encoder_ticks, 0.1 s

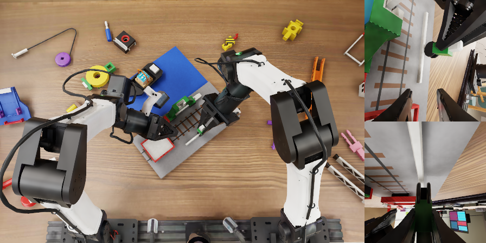R joints 19 126 86 -70 -42 64, 277 -31 62, -46 56 -69, -79 -62 3, 16. L joints -10 106 50 -29 56 16, 268 60 68, -9 -84 -54, -43 -46 78, 24. Camera 29 21 890, 31 1 -95, -1 -100 -1
2268,3477,3022,1254,1568,2773,16,1934,3252,2622,1713,2690,2231,24

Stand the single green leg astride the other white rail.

2266,3475,3017,1263,1569,2770,0,1934,3252,2622,1713,2690,2231,23
